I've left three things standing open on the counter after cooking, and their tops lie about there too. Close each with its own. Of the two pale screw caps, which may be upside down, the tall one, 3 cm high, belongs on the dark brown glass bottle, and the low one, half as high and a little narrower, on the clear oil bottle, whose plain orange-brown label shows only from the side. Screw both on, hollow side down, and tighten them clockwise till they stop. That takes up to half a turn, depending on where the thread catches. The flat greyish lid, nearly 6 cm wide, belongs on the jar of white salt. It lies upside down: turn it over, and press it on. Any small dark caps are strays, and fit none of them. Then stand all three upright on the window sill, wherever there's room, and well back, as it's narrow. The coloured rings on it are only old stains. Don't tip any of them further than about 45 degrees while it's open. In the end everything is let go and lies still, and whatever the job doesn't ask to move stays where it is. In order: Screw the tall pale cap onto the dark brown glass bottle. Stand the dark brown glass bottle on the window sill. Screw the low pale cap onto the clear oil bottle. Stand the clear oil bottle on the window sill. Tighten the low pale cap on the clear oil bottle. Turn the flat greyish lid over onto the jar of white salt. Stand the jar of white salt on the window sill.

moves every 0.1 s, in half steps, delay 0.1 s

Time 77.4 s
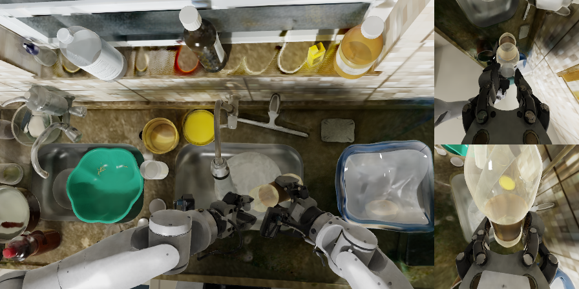C579 R492767245432551552533458585072e579725147 L480737236550584521512469594028e376678191

L502502500500500500523
L500502500500500500516
R505500505
R505500505
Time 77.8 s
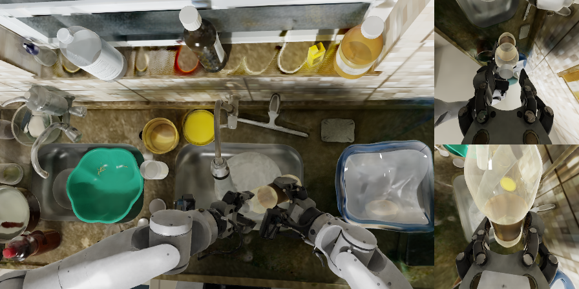C579 R491767244431551551532459585072e579725147 L480738236550584521512469594049e376678192

R505500505
R505500503
L489480497
L477460491
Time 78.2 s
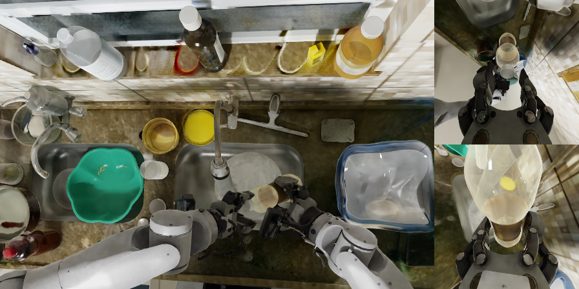C579 R492767245431551551533458585072e579725147 L480738236550584521512469594049e375678191

R506490515498502507490 L455456486500496502500
R511480530495504512490 L440468484499494504500
R512482532496504509490 L443478487497494505500
R513476538495504514490 L449510494495492505500
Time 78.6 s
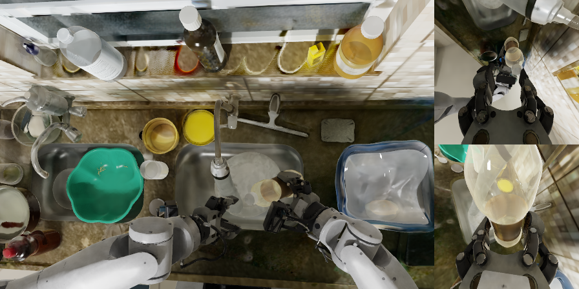C579 R493764249430549552537462585072e579724149 L470731233548585521510471595049e369676187

R514466548492506518490 L450538496493488506500
R519460559492508518490 L448554496492486508500
R511474538497504511490 L464536496495492505500
R505468536498510509490 L464536496493492506500
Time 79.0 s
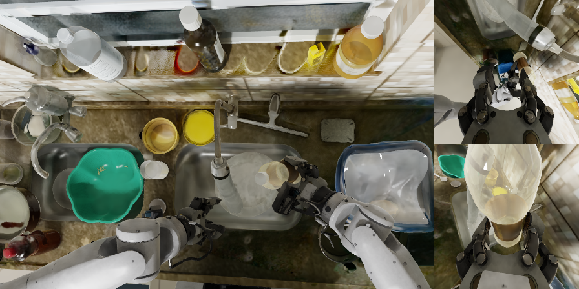C579 R497756258427542554545471584072e577719154 L461738232542588521504475597049e363677185

R499454539497514513490 L454544499494488508500
R499442546499516513490 L448554498492488508500
R499462531498510507490 L464538496493492506500
R495458528499512506490 L465538498494490508500
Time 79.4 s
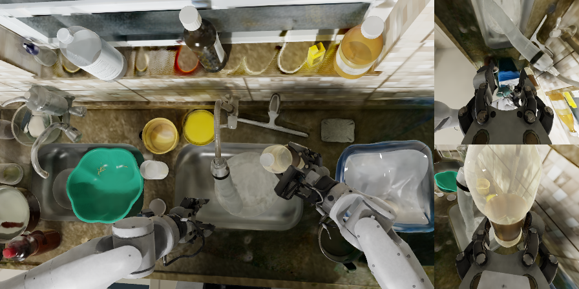C579 R497748266429537560555477580072e575716157 L452747232536591520498480598049e359679185

R492448535500518508490e493490514 L456544496494488508500
R489436538500520508490e490488519 L448554496492488508500
R490456525499512506490 L463538499493492506500
R490458525501512504490 L462538497493490506500
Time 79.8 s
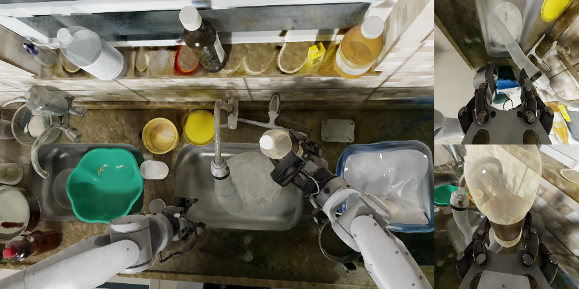C579 R496737273435533569566481572072e574713160 L444755231530594518491484598049e356681185

R490452535499518506490 L454544497494488508500
R485436539502518508490 L448554496492488510500
R488454526501510506490 L465538498493492506500
R488458528501508506490 L464538496493490506500
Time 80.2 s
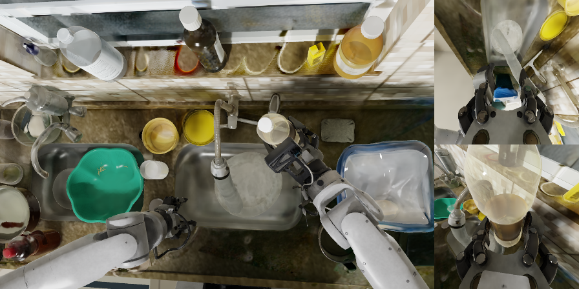C579 R495728280442530576576485564072e571709164 L436764231524596516484488598049e353683185

R491450539499514506490 L454546499494488508500
R488440542502516508490 L448554496492488508500
R486458528501510506490e483490523 L464536496493490506500
R487460530501508506490 L464536496493490506500
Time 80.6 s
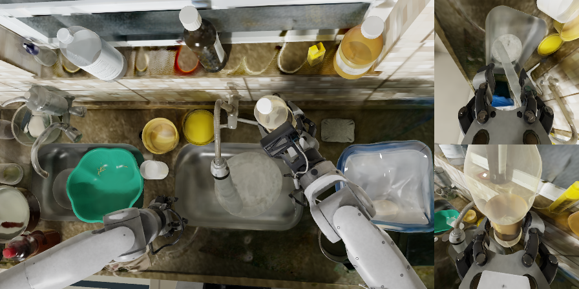C579 R494717287449527582582489555072e567704168 L427773231518597513477491597049e351685185

R489454540500510508490 L456546496494488508500
R487444546502512508490 L447556494492488508500e498504500
R489460531501508506490 L464538494493492506500e504496499
R488466534501506506490 L462534497494490508500
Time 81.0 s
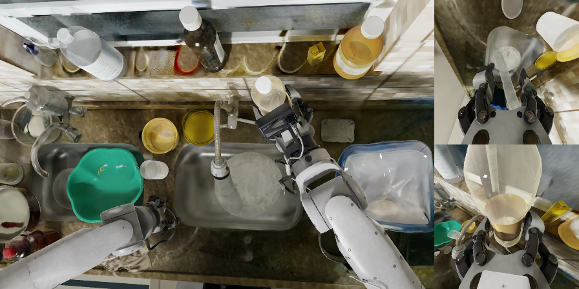C579 R492708295454524586587493549072e562701174 L419782230513599510470495595049e350687186

R489460546502510508490 L456542498494488508500
R486452553502510508490 L450554496492488508500
R486466534501506506490 L465538498493492506500
R487484540 L467536498495490505500
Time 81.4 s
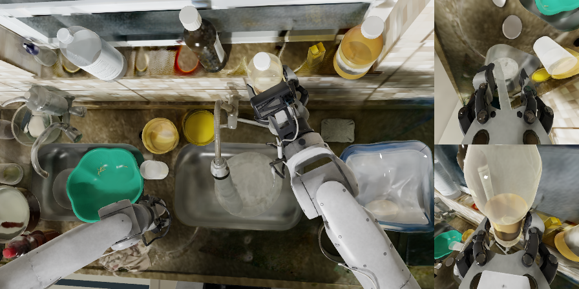C579 R491700304459521589590498543072e555699180 L410791229507600506463497593049e349688187

R485496555501504504490 L457546500494488508500e510500508
R484498562499506504490e454514548 L452554495492488508500e513500511
R484500543e466514537 L465536498495492505500
R488512536 L479532499497496503515
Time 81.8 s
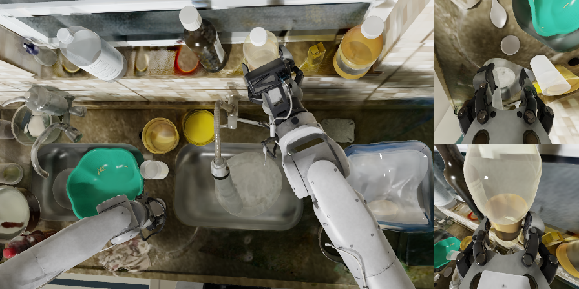C579 R489698314461520590592500539072e548699187 L403799229502600502456499590049e351689189

R490524533 L488532501499496502515
R491526531 L489530498499496502509e522496513
R492522527 L494524499e525490510
R493518522 L492516502
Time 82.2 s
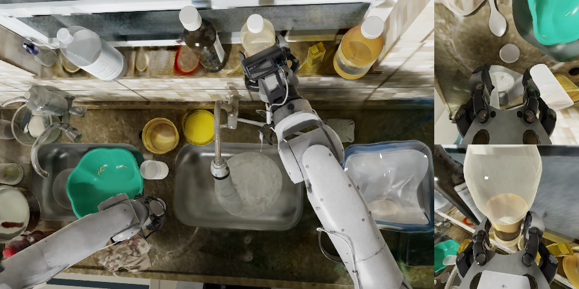C579 R488701320461519590592500539072e543701191 L400806229501600501454500589063e352691191

R495518512 L494512501498500500507
R497518505 L496512499498500500507
R499520502 L496512501e522490507
R500522500 L496512501e526486506
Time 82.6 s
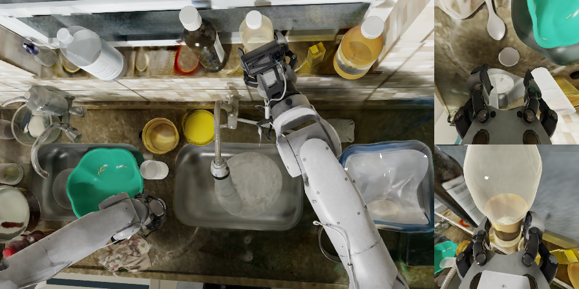C579 R487703322461519590592500539072e542703193 L399809229501600500454500589069e354691192

R500520500 L492508502500498502500
R502516501 L496506501
R500510500
R502506500 Le511494503
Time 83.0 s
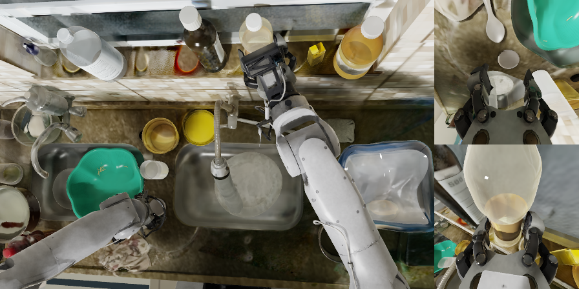C579 R487706322461519590592500540072e542703193 L399810229500600500453500588069e357689193

R500504500 Le511494502
hold
hold
hold
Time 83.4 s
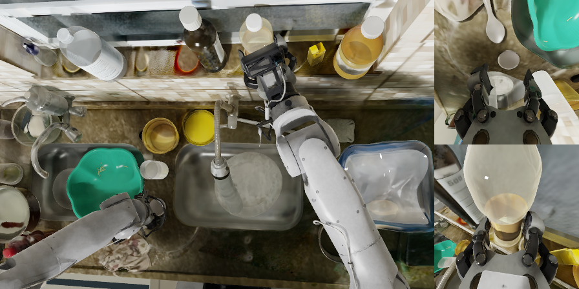C579 R487706322461520590592500540072e542704193 L399811229500600500453500588069e358689193

hold
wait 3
R500504500
R500506500
R502506500
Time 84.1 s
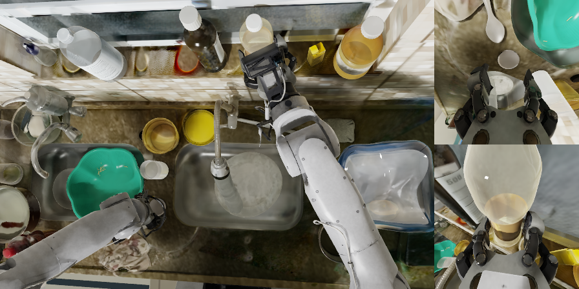C579 R487707322461519590592500540072e542704193 L399810229500600500453500588069e358689193

R500506500
R500506500
R500506500
R500506500
R500504500
R500504500
R500504500
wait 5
R500502500500500500518 L499518502
R500502500500500500518 L497534505
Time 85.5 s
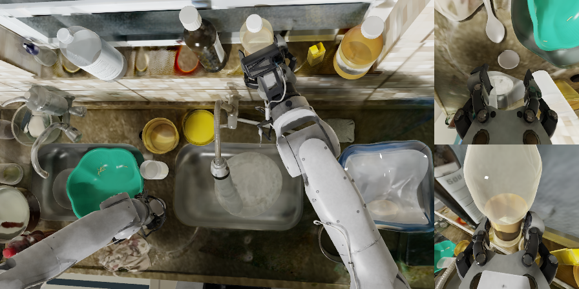C579 R487707322461519590592500540072e543704193 L399811229501600501453500588069e359689194

R507500486500500500515 L494550501
R514488472 L496556501e532522529
R524482453 L498540499e536510522
R528480440 L495520497
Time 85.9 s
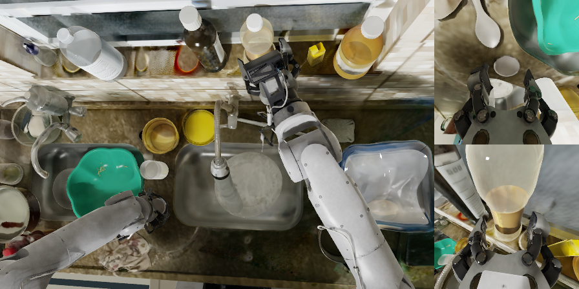C579 R488708318461520590592500540088e546704190 L399819230501600501453500588069e362693198

R525480449 L498510499
R526480446 L499508496
R527482442 L500506498e522494505
R528478446 L500506498e526492506
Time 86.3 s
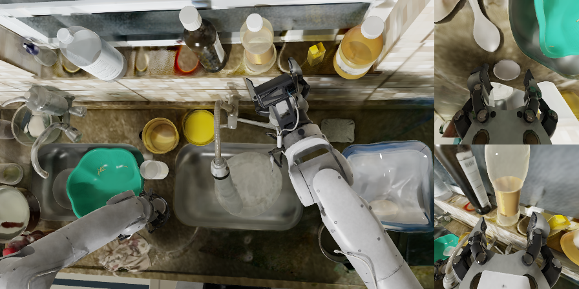C579 R493707307461520590592500540089e556703182 L398821230501600500453500588069e365693199

R515482470 L496504499
R512484474e520512483 L498504499
R511486470e522514480 L497506497
R512482472 L497506497
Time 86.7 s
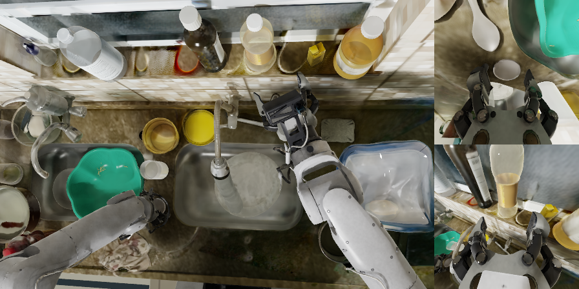C579 R496706300461520590592500540089e561704176 L399822230501600501453500588070e368692199

R511484477 L497506497e519496504
R510480481 L497506497e523494503
R506482484 L498506499
R504484485 L497506497
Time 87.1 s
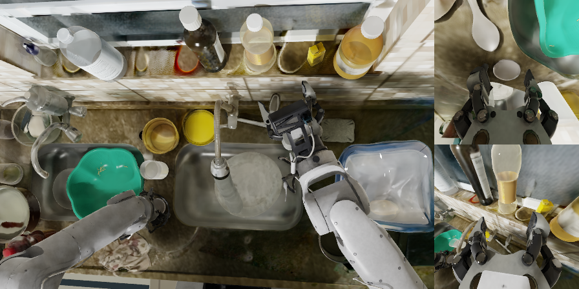C579 R498705296461520590592500540089e564706173 L399822230501600501453500588071e370691200

R504484485 L497506497
R507484486 L497506497
R505484488 L497506497
R502486493 L497506497e515498503
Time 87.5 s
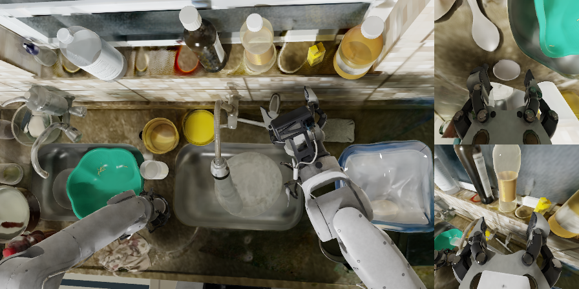C579 R499704293461520590592500540089e566706171 L399822230501600501453500588071e370690200

R501488498 L497506497e515498503
R500488498 L497506497
R500488498 L497506497
R500488498 L497506497
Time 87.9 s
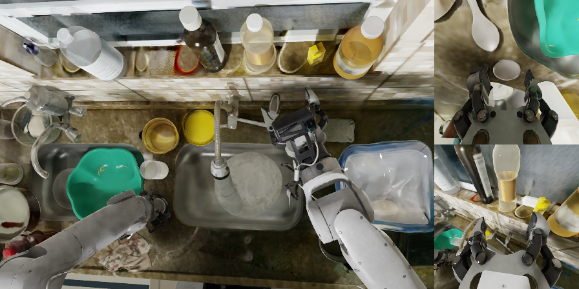C579 R500704293461520590592500540089e566706171 L399822230501600501453500588071e372690200

R500488498 L497506497
R500492500 L497506497
R500494500 L497506497
L497506497
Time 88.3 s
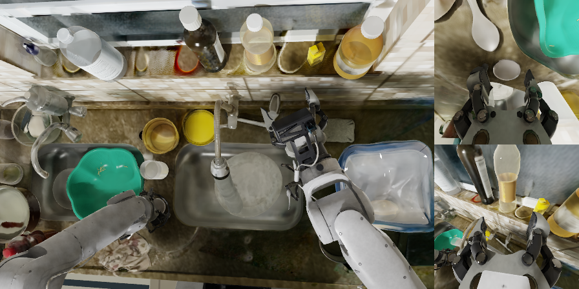C579 R500703292461520590592500540089e566706170 L399822230501600501453500588071e372690200

L497506497
L497506497
L497506497
L497506497
L497502497
L497498497
L497498497499500502495
L500500498499500502495
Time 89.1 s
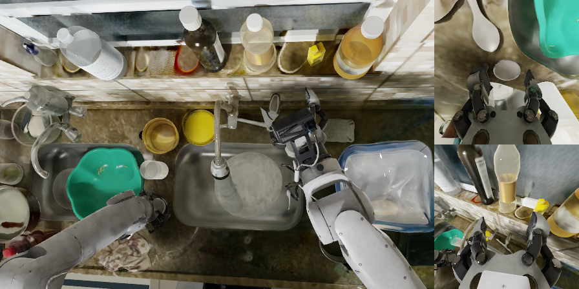C579 R500702292461519590592500540089e566706170 L398821230500600500453500588070e372690200

L500500500500500500495
L500500500500500500495
L501500498500500500495
L501500498500500500495
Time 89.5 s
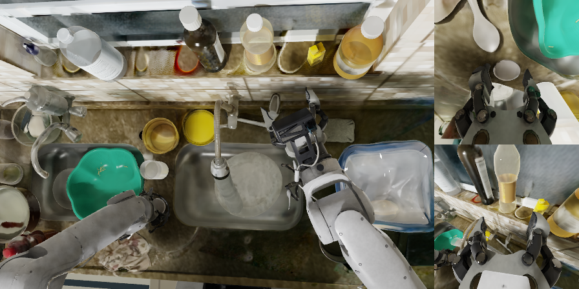C579 R500702292461519590592500540089e566706170 L398821230500600500453500588064e372690200

L500500500500500500495
L500500500500500500495
L500500500500500500495
L498500500500500500495
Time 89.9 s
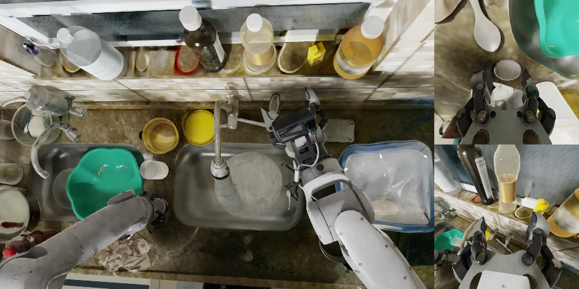C579 R500702292461519590592500540089e566706170 L398821230500600500453500588058e372689199

L498502500500500500495
L498502500500500500495
L498502500500500500495
L498502500500500500495
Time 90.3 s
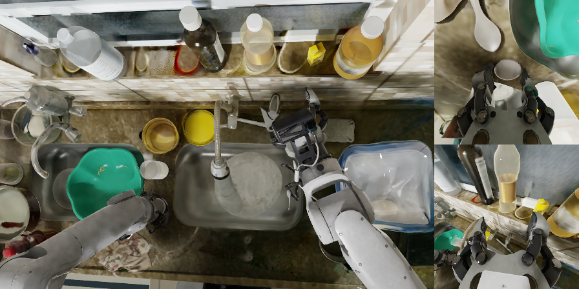C579 R500702292461519590592500540089e566706170 L398821230500600500453500588053e372689199

L498502500500500500495
L498502500500500500508
hold
hold
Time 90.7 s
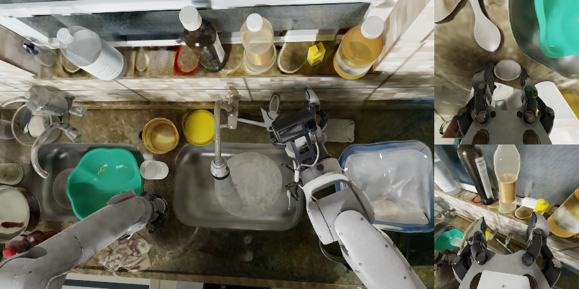C579 R500702292461519590592500540089e566706170 L398821230500600500453500588053e372689199

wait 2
R496506491507498496500 L498482499
R489510482513496493500 L498462499
R485522473516492488500 L508440500495496497500
R484524469519492485500 L518430500492490494500
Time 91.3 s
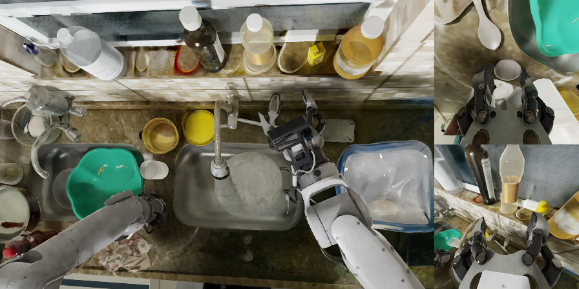C579 R498702290460514590591493542089e568707169 L398817229500600498453501588053e371687197

R487524470516494488500 L520436505494490491500
R484526467521492487500 L528444504486486487500
R483526463527490483500 L535446500480478484500
R480536460526490481500 L539448501479476482500
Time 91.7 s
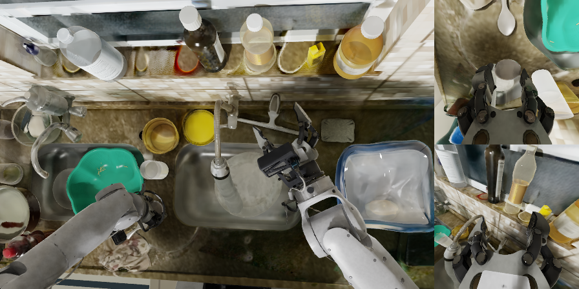C579 R494705284455503589586476544089e571711165 L402805228508599488444514582053e368682193

R480532462526490481500 L539450501479478480500
R481532464526488481495 L537452499477478481500
R483530463526490481495 L535454500477476481500
R483530465527490483500 L534456498477476481500
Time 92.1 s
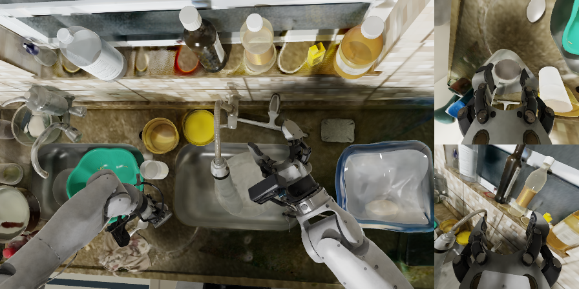C579 R490709276448490585578454543086e574715162 L410794227524594474434535567053e365683192

R481528465527488483500 L534456498477476481500
R484530469526490481500 L534458498477476481500
R486528468526490481500 L533460498477476481500
R484528469526490481500e507524494 L531460499475478481500
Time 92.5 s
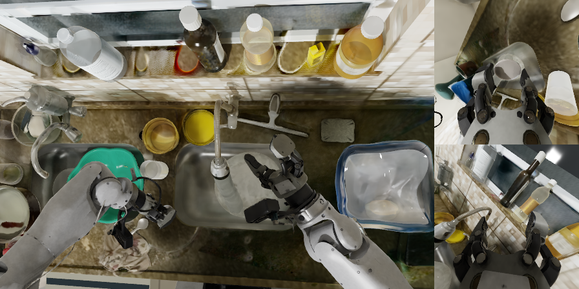C579 R486713268438480576566434536084e575719160 L417785227541584464430554546053e361686193

R485526471527490483500e505524497 L531458499475478483500
R484524469527490483500 L531460499477476483500
R487522470529490483500 L532460496477476481500e468520497
R487524472529490483495 L530460497477476481500e466522496
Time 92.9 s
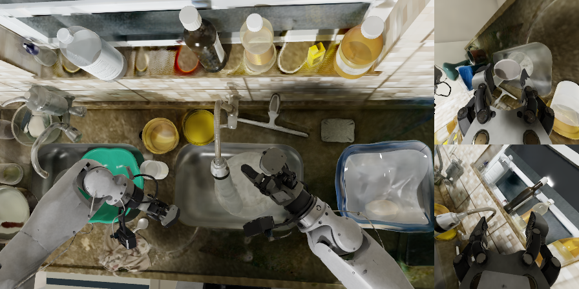C579 R481716261429473565553419525084e576722159 L423777226558571459431569522053e357689193

R488526474526492481495 L532458496476476479500
R485524473526492481500 L532458494475478481500
R485522471528490481500 L529458493475478481500
R485524471528490481500 L532458494477476481500
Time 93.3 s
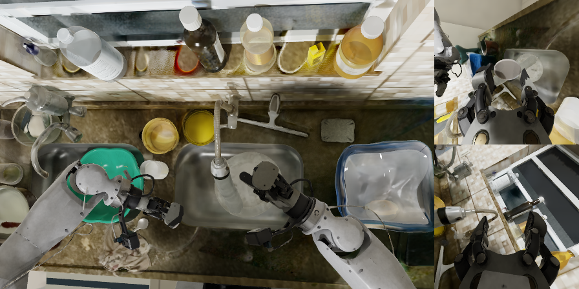C579 R478720255421470554540409509080e576723160 L429768226574554460440580496053e352692192

R485522473529490483500 L532458494477476481500
R483522471528490481500 L532456494475478481500
R483524471528490481500 L532456496475478481500e468520485
R482522469528488481500 L532456496477476481500e465520482
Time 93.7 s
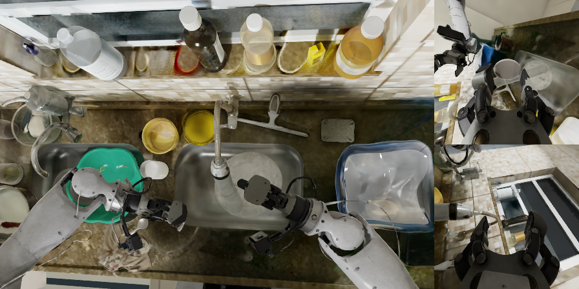C579 R475724248413472541527404490080e576723161 L436760225586537466453584472053e347694189

R482522469528488481500 L534452494476476479500
R482522467528490481500 L533452492477478481500
R480522468528490481500 L534450494477478481500
R479520466529490483495 L535448493477476481500
